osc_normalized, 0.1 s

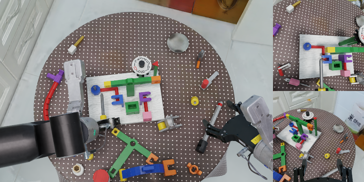R 371 -191 195, 63 55 -54, 66 -75 0, 69. L 355 93 108, 34 -18 -92, 17 -95 25, 16. Camera 123 -6 1075, 32 2 -95, 6 -100 0

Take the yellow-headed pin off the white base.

[0.000, 0.000, 0.000, 0.000, 0.000, 0.000, -1.00, 0.129, 0.118, -0.036, 0.100, 0.080, -0.070, 1.00]
